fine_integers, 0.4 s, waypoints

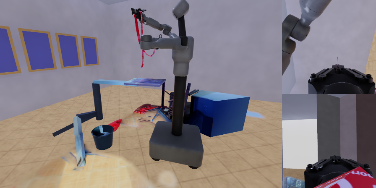R 551 -6 777, 10 99 9, 100 -10 0, 0. L 290 -216 409, 11 -99 0, -8 -1 -100, 2. Camera -22 1561 311, 28 -92 -29, -96 -29 -2
55138,-580,77729,-12106,-10984,-13269,0,29045,-21642,40906,-2033,21938,-22133,214

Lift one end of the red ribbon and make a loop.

55021,-830,75433,-12140,-10919,-13276,0,29421,-15860,51542,-6606,21518,-25142,0
